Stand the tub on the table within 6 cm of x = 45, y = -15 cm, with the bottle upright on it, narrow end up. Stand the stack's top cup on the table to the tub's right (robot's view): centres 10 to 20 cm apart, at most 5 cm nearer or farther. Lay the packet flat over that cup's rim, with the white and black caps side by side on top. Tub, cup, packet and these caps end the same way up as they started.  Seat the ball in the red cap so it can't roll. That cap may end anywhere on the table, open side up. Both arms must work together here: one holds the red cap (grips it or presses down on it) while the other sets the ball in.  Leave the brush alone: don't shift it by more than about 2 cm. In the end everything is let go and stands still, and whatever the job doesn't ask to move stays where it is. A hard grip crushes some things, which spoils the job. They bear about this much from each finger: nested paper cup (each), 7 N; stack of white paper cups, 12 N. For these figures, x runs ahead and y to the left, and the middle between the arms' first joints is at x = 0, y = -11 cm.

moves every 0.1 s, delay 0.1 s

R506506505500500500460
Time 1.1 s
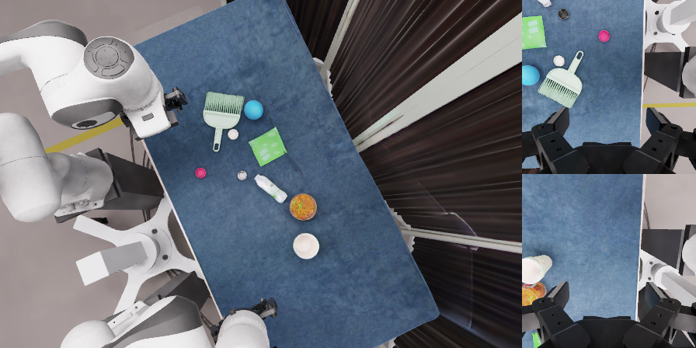C584 R494715192497600499409497459085e389627145 L443715306496600500408496461085e337628259

R512512510500499500460
R519519515500499500460
R521520516500499500460
R521518516500499500469
R520518517500499500478
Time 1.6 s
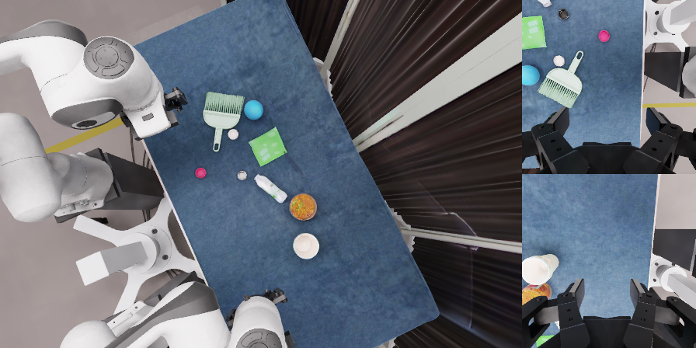C584 R503723198498600499410497457042e401623151 L443715306496600500408496461085e337628259

R521519517501499499488
R521520516
R520519516
R520518517500499500500
R521519517
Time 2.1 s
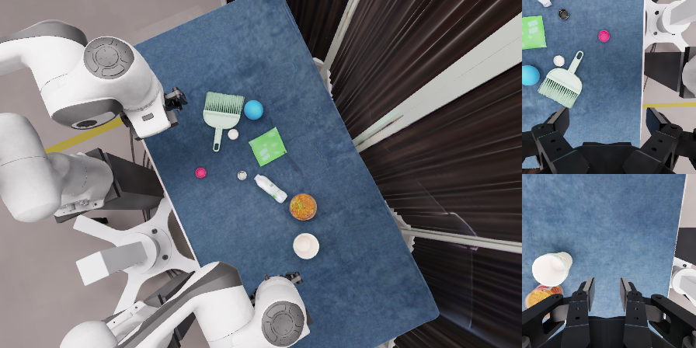C584 R513733207499600500411499455030e417620159 L443715306496600500408496461085e337628259

R521520516500499500500
R521519516
R521518517500498500500
R521519516
R521520515
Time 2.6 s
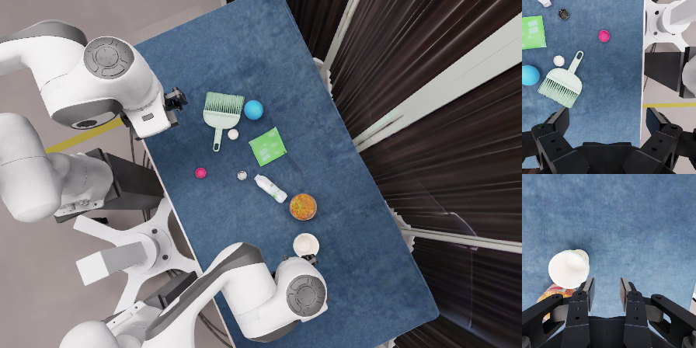C584 R523742214499600500412499453030e432621166 L443715306496600500408496461085e337628259

R519518514500499499500
R516514513
R512511510
R508506505
R507506504
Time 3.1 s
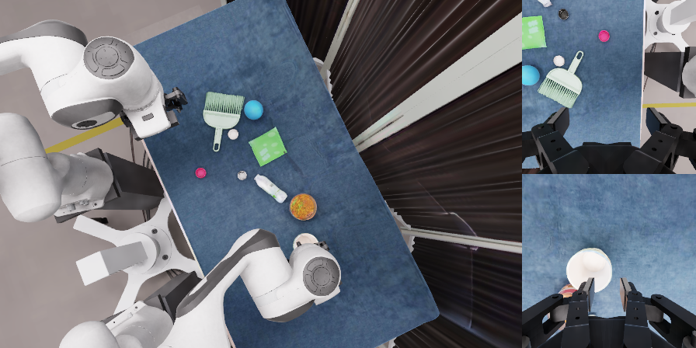C584 R531751221499600500412499452030e444625172 L443715306496600500408496461085e337628259

R506505504
R507507505
R506506505500499500500
R506505504
R505504503
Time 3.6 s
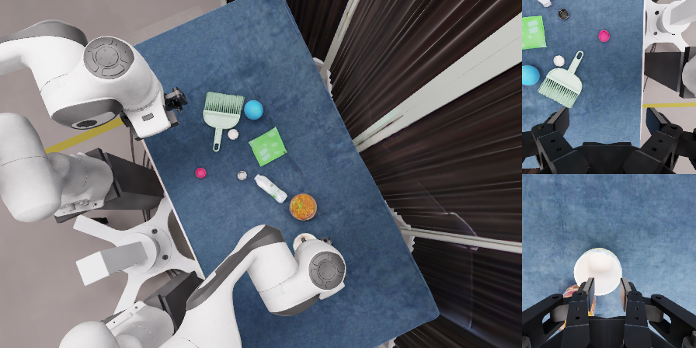C584 R534753223499600500413500452030e447626174 L443715306496600500408496461085e337628259

R505505503
R505505503
R503503502
R501501501
hold
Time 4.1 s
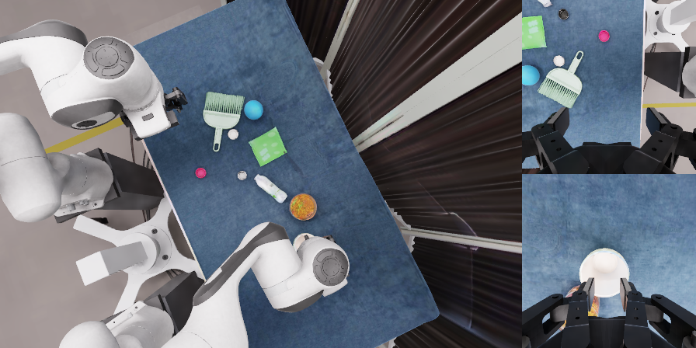C584 R535755224499600500413500451030e450628176 L443715306496600500408496461085e337628259

hold
R501507500
R503514501
R504522501
R504523501
R503515500
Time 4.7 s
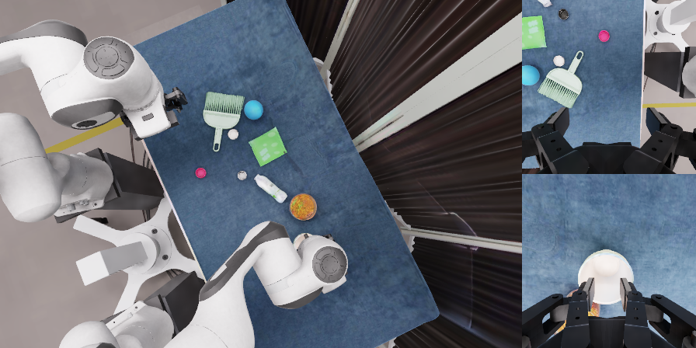C584 R536762224499600500413499451030e453629177 L443715306496600500408496461085e337628259

R502509499
R501503499500500499516
R501502499500500499516
R500501499500500500512
hold
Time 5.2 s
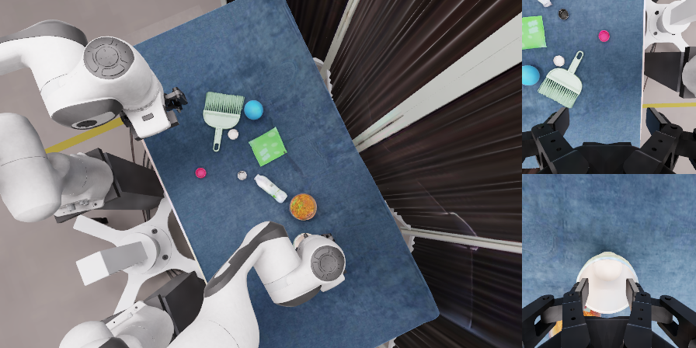C584 R536764224500600500413500451044e455630178 L443715306496600500408496461085e337628259

hold
hold
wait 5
R500494500
R500488500
R500471501
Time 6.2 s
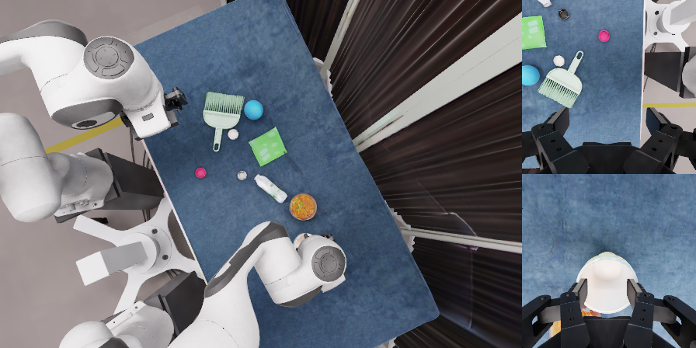C584 R536763224500600500413500451046e454630178 L443715306496600500408496461085e337628259

R500458500
R499449500
R499448500
R499471500
R499493501
